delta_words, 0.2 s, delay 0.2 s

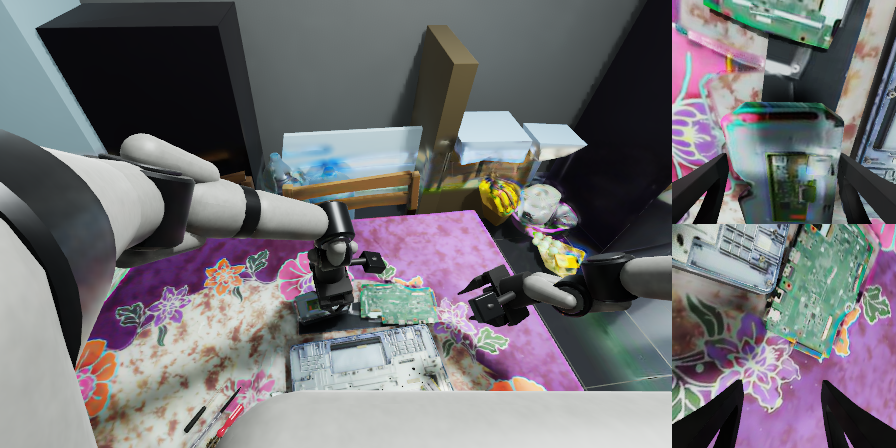R 271 601 352, -52 82 23, -36 -45 82, 49. L -11 622 384, 1 100 0, 25 0 -97, 68. Base. Camera 695, 0 72 69, 100 0 0

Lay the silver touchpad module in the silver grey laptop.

R right 0 tipaway 0 open 1 L left 5 down 1 near 1 tipaway 0 close 13
